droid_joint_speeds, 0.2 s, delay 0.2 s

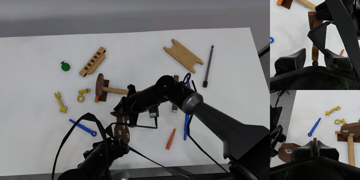R joints 28 123 -80 60 51 87, 299 75 166, -14 71 -69, 98 1 -18, 9. L joints -61 81 -30 48 20 66, 200 84 172, 48 -30 -82, 10 -91 40, 39. Camera 177 18 774, 31 -1 -95, -3 -100 0

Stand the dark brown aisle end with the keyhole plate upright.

[0.00, 0.00, -0.01, 0.00, 0.01, 0.00, 1.00, 0.00, 0.00, 0.00, 0.01, 0.00, -0.01, 0.60]
